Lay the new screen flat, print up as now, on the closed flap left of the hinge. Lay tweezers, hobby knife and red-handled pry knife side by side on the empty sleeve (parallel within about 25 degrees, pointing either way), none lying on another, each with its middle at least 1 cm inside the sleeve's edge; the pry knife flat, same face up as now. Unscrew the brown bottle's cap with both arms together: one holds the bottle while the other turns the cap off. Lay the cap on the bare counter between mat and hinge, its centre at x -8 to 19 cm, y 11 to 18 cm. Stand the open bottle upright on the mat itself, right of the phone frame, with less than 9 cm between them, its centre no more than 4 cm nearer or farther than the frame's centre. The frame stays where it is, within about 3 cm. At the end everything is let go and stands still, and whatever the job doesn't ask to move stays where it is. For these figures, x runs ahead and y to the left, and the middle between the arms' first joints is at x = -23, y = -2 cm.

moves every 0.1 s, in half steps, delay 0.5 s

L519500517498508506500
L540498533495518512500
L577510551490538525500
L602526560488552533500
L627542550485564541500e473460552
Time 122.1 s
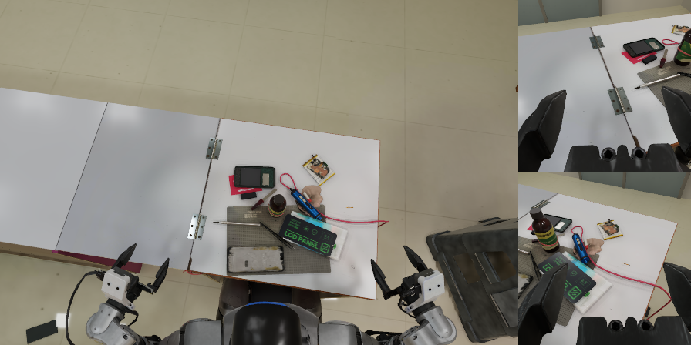C569 R580703278465529589594505535084e582721221 L442707277538526589592497462084e439726220

L640550537485570545500e474450557
L649550513485570545500
L650546503487566541500
L637546490486556537500
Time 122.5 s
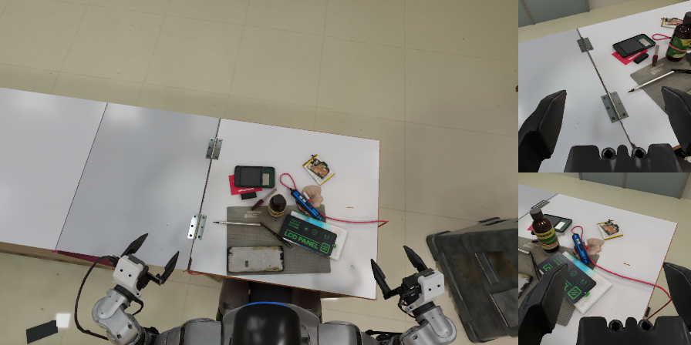C569 R580703278465529589594505535084e582721221 L450706283547532582586504449084e436723226

L623550486482548535500
L621554481480544537500e550444627
L625560482477544541500e586448638
L627570486475542547500
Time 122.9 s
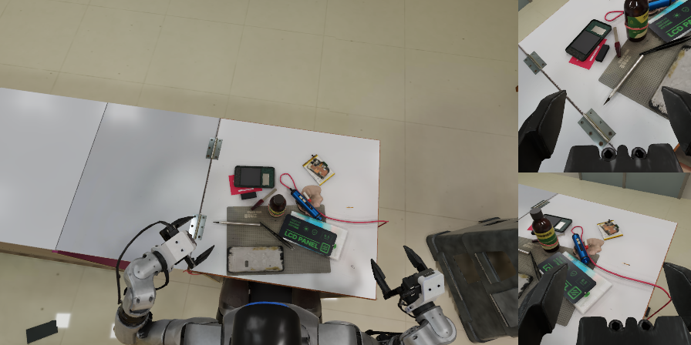C569 R580703278465529589594505535084e582721221 L473712290564552557555520419084e432715239

L629574494477540549500
L614574511483534547500
L607570525487530541500
L594568536490530535500
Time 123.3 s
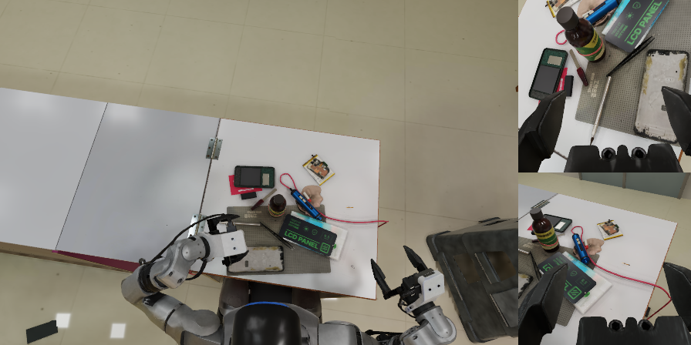C569 R580703278465529589594505535084e582721221 L497716289567567533521526406084e439705260

L585566543494530532500
L561562554496526526500
L542554559499524520500
L521538555501518514500
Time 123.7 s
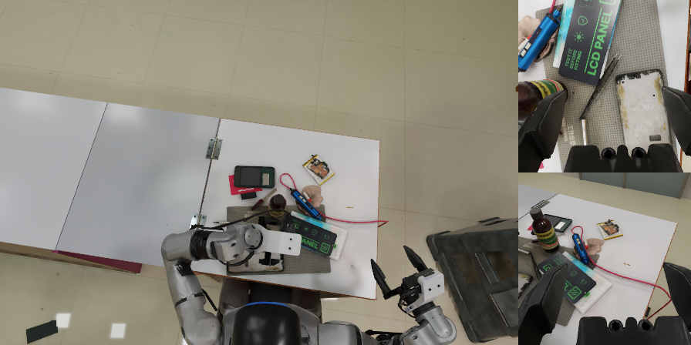C569 R580703278465529589594505535084e582721221 L521727286551586505488513402084e461697279

L507524547505514508500
L500506532506506502500
L503496518506504500500
L505488508
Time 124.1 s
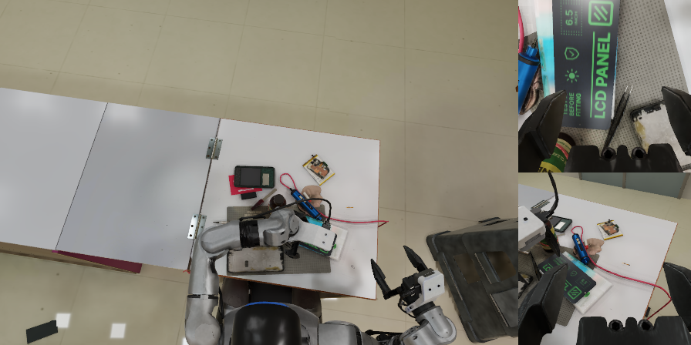C569 R580703278465529589594505535084e582721221 L535740291534593489468500405084e481694281

L508488506
L506486506
L508486506
L506488504
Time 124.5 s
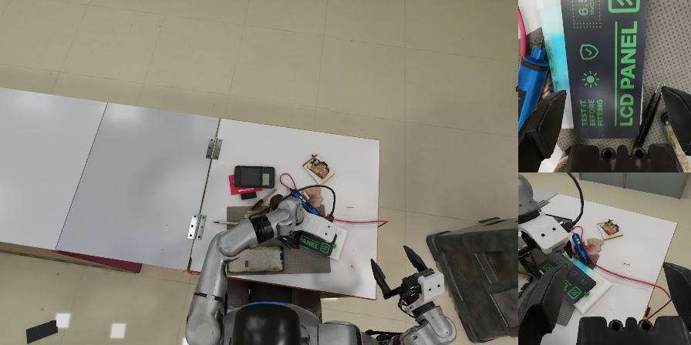C569 R580703278465529589594505535084e582721221 L536746297528595486462497408084e488696280

L506490502
L504494500
L502496500
hold
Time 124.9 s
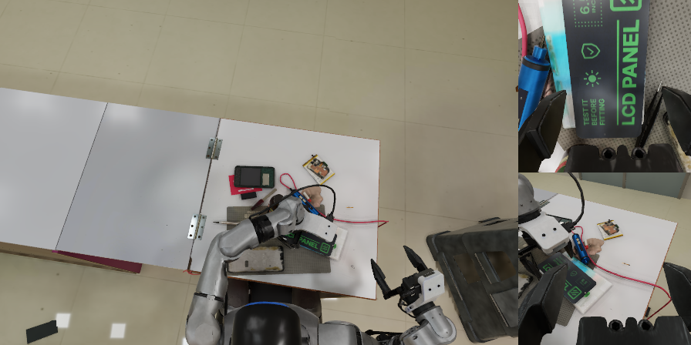C569 R580703278465529589594505535084e582721221 L536746297527595487461498408084e489696280

hold
hold
hold
L502516500
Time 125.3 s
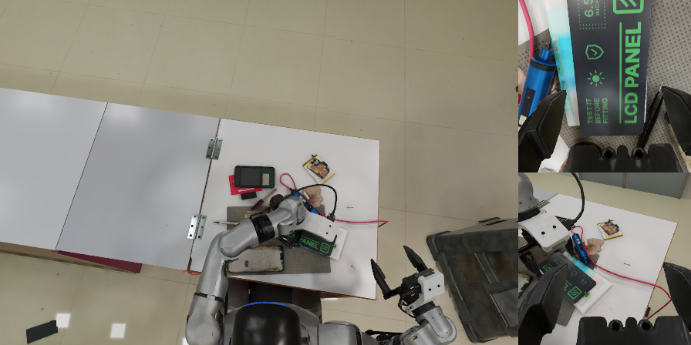C569 R580703278465529589594505535084e582721221 L537745297528595488461500408084e489695280

L504532500
L504538500
L500538502
L498528502
L498520500
L496512500
L496512498
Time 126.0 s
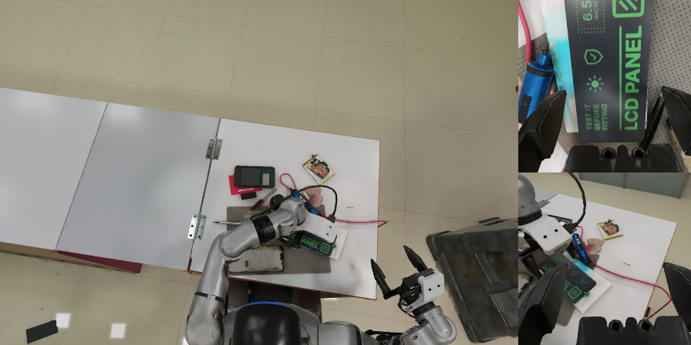C569 R580703278465529589594505535084e582721221 L538748297528595487461499408084e490697280

L496512498498500502481
L496512498498500502481
L494510496498500502488
L496512498500498502493
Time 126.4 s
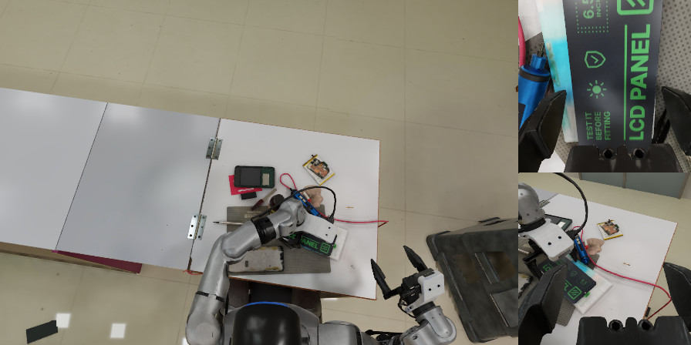C569 R580703278465529589594505535084e582721221 L538751298529595488461500408084e490699279

L496500498500498502493
L496488498500498502493
L496474498
L498462498
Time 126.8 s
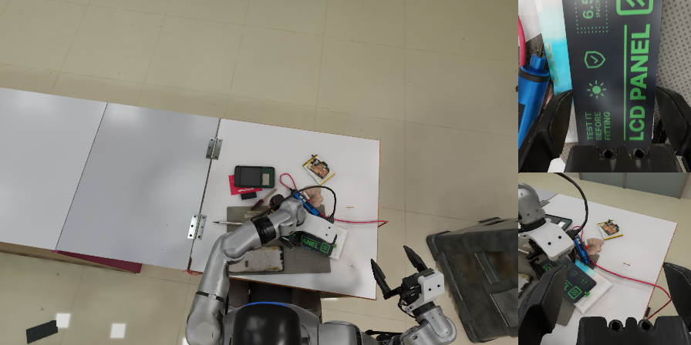C569 R580703278465529589594505535084e582721221 L538751298529595488460500408072e490699279

L502472496
L504486496
L504496496
L504496498
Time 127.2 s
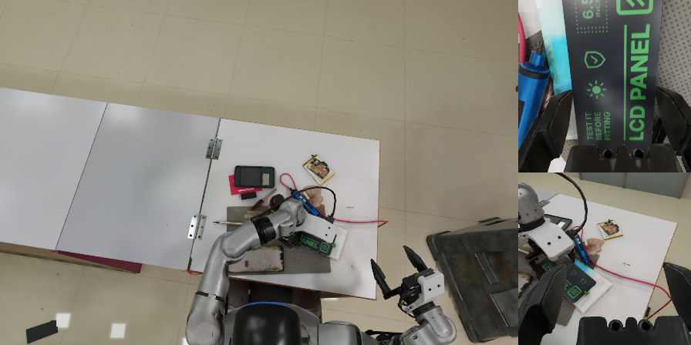C569 R580703278465529589594505535084e582721221 L537750298528595489461501408072e490698279

L504496498
L502496498
L502496498
L502496498
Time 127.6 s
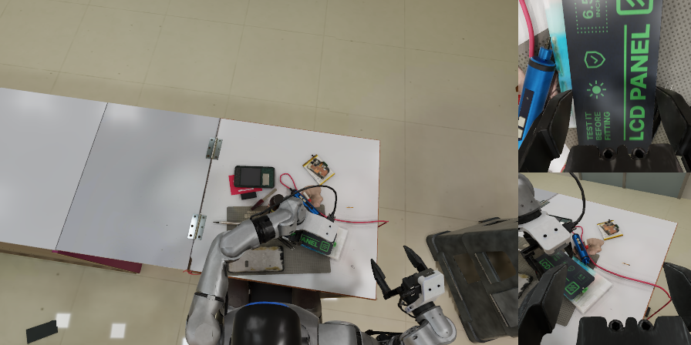C569 R580703278465529589594505535084e582721221 L537746298527596489461501408072e489696280

hold
hold
hold
hold
L501498488500498500490
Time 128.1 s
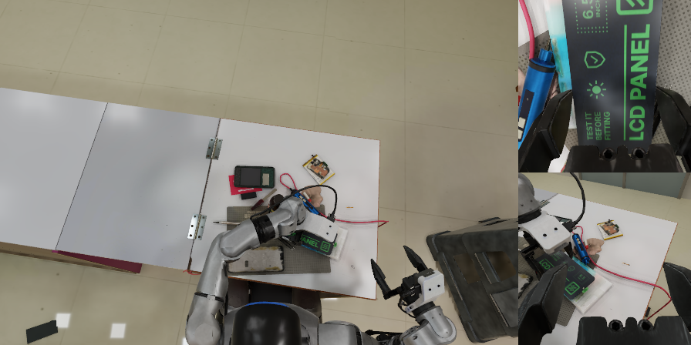C569 R580703278465529589594505535084e582721221 L537746298528595489461500408072e489696280

L504496474500494500490
L493490453498488500504
L482486439498484500500
L444482438496476500490
L418482441496472500490
L384480461496466500504
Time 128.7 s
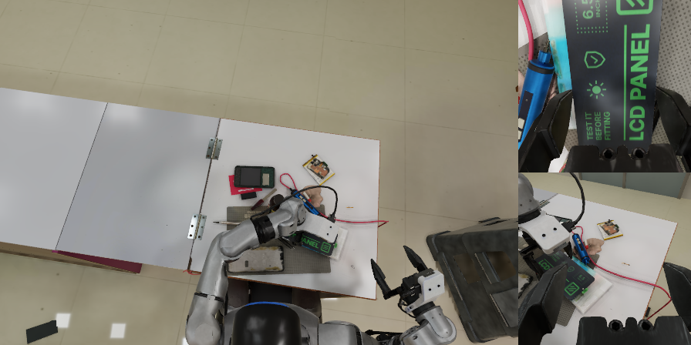C569 R580703278465529589594505535084e582721221 L537746296528595489462500408072e488696280

L372478470496464498500
L362480491498458498490
L364482502498456498490
L367484518498454500504
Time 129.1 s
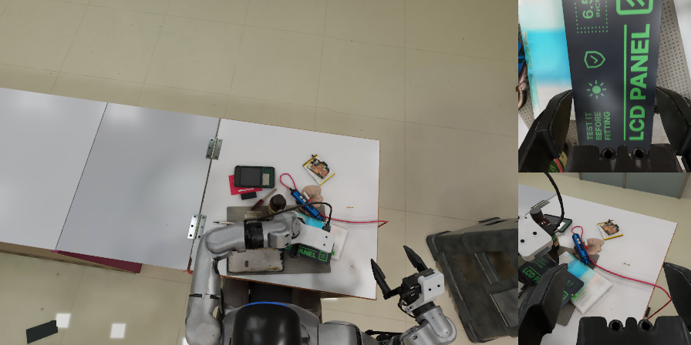C569 R580703278465529589594505535084e582721221 L531743288530595492474500404072e479696281

L372488524498454498500
L378494532498452498490
L377500540498448498490
L374504556498442500504
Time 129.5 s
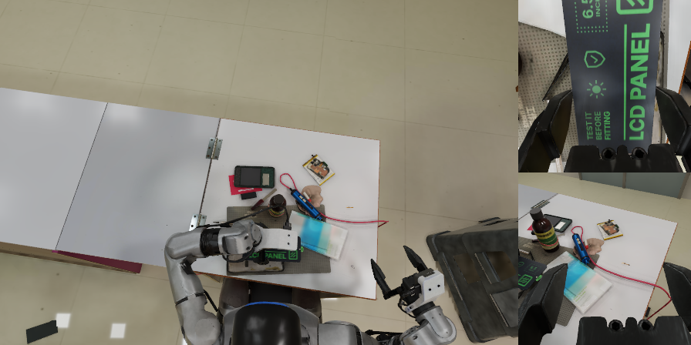C569 R580703278465529589594505535084e582721221 L507741285531595497500496400072e458700277

L368510564498436502500
L369516572500430504490
L365522578500424506490
L371528584500420506504
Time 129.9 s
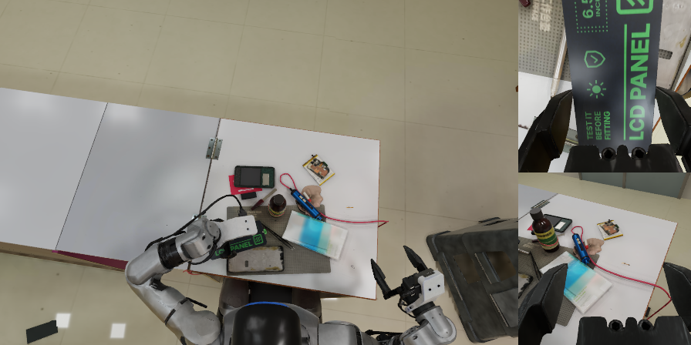C569 R580703278465529589594505535084e582721221 L483738290531595506532496405072e440696265

L372536586502416506500
L391544575501418508490
L404546564503420508490
L436546536502440504504
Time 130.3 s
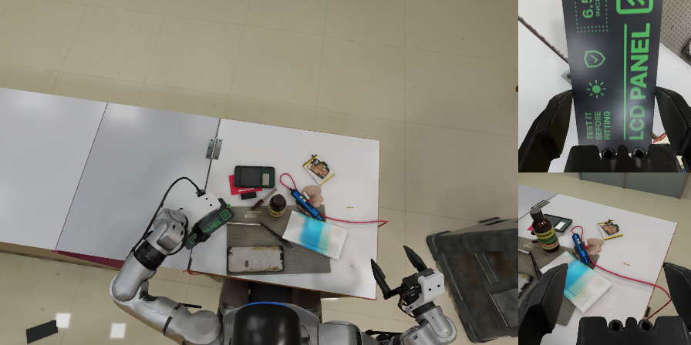C569 R580703278465529589594505535084e582721221 L462739301526595517565496425072e436694258

L453544513500458504500
L474532500498480504490
L490520501500492502490
L494512500500498502504
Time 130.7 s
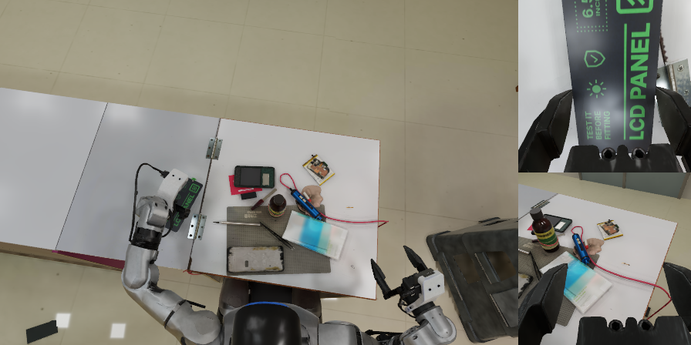C569 R580703278465529589594505535084e582721221 L445745315513595527593498462072e440698264

L496508498
L498504498500500502514
L498504498500500502511
L498504498498502502507
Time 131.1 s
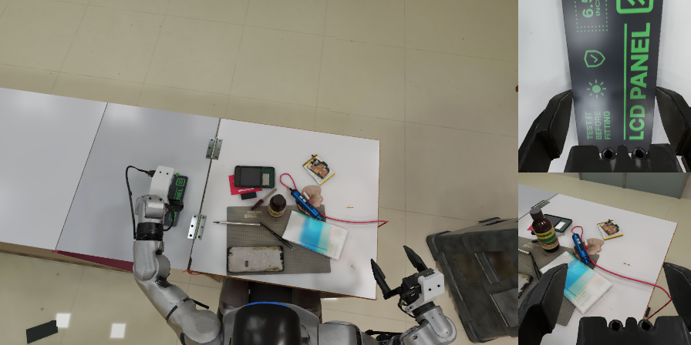C569 R580703278465529589594505535084e582721221 L438752319505596529599500485072e443702268

L496506496
L494506496
L494502498
L496502498
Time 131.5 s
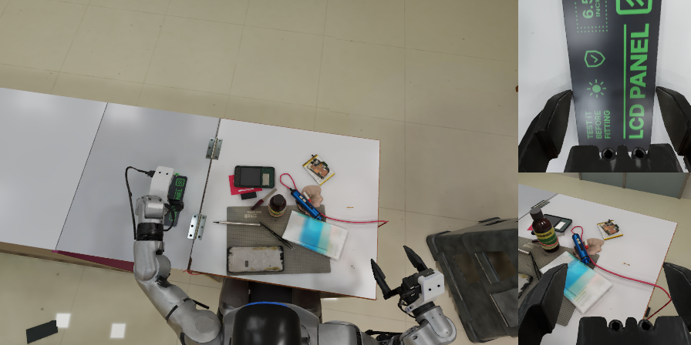C569 R580703278465529589594505535084e582721221 L438752319504595530599500486078e443703268

hold
hold
hold
L498488498
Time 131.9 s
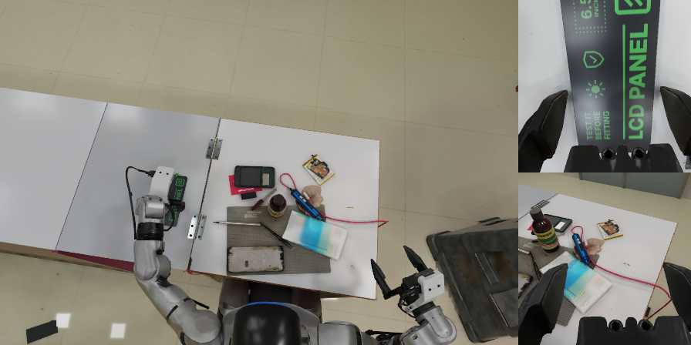C569 R580703278465529589594505535084e582721221 L438753319504596529599500485082e444703268

L500472498
L508466497502518496460
L520468497504536494460
L547470491508560493460
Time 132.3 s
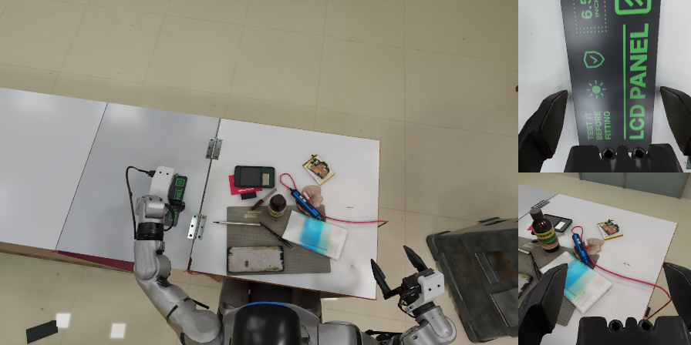C569 R580703278465529589594505535084e582721221 L438753319504596529599500485082e443702268

L575468491509574491478
L609468485511584489490
L629472480509586489500
L646474473511588487500
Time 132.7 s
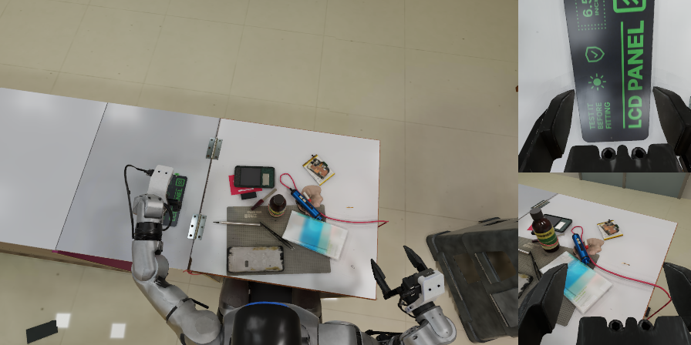C569 R580703278465529589594505535084e582721221 L438749318506596528598500481060e442700267

L652480469511586487500
L648488465511586487500
L645494463513586487500
L614504465513582487500
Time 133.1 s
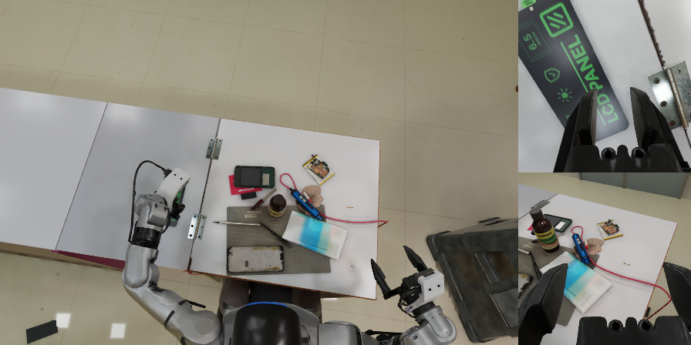C569 R580703278465529589594505535084e582721221 L450744315523594526582496443029e439698264

L590510470511578487500e521532519
L551516483509558491500e517532513
L526514498508542493500
L507500508508520495500
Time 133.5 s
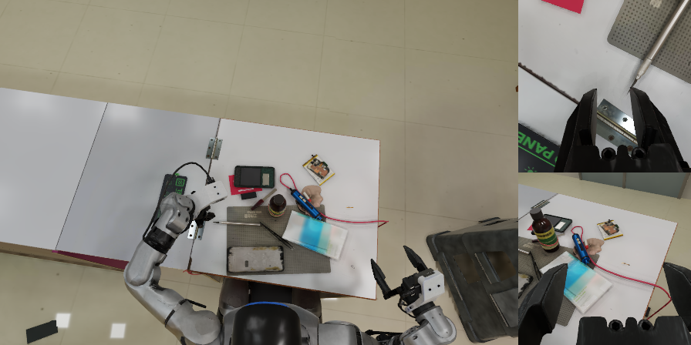C569 R580703278465529589594505535084e582721221 L474743310540591514543495410029e440699265

L508496506506510494500
L506494502502502496500
L508492502
L506492502
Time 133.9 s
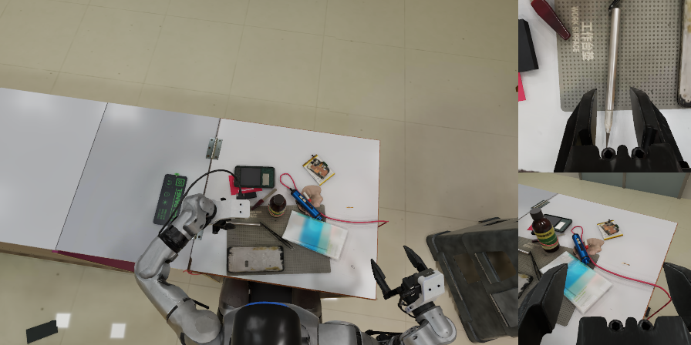C569 R580703278465529589594505535084e582721221 L487747304547588498502496400029e444703268

L508490502
L506492502
L506492502
L504494502
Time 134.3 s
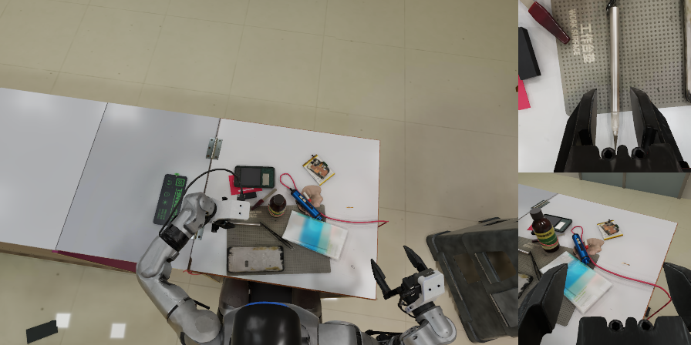C569 R580703278465529589594505535084e582721221 L487748305548588497496499400029e444704269

L502496500
hold
hold
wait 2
L506512496
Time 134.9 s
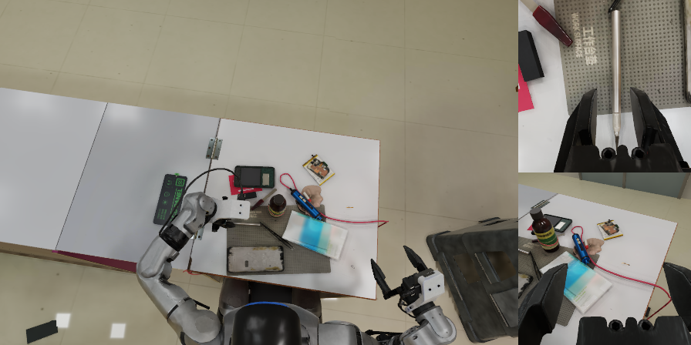C569 R580703278465529589594505535084e582721221 L487747305549587498496499400029e444704269

L514524493500496500500
L512532493
L506534494
L500526498
L498520500
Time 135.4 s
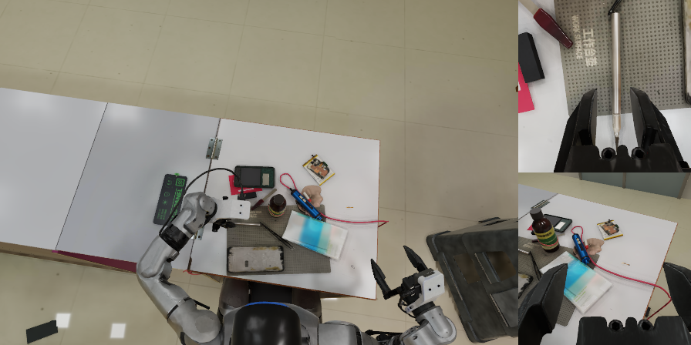C569 R580703278465529589594505535084e582721221 L488747305549587497496499400029e444704269

L496514500500500502471
L496512498500500502471
L496508498500500502484
L498508498500500502493
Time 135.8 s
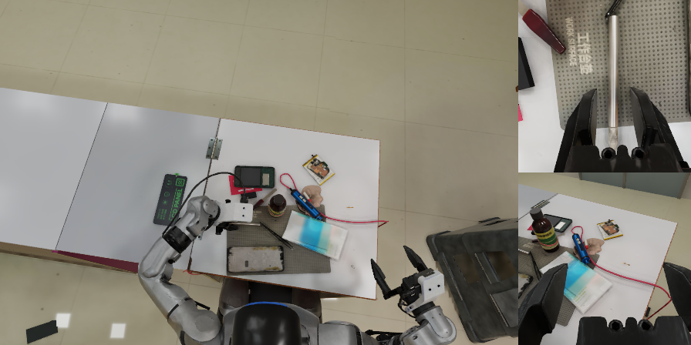C569 R580703278465529589594505535084e582721221 L490751304550587498498499400029e445706268

L498498498500500502493
L496490498500500502493
L496476496
L498464498
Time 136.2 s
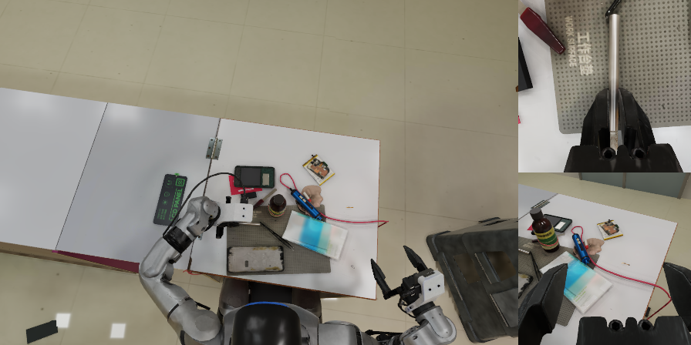C569 R580703278465529589594505535084e582721221 L490752304550586499498500400008e445707268

L502472498
L502486500
hold
hold
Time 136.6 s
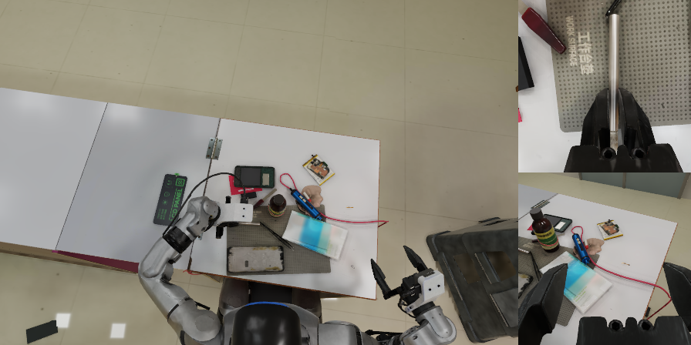C569 R580703278465529589594505535084e582721221 L490751304549587499498500400008e445706268

hold
L513486491
L525474480
L557460461
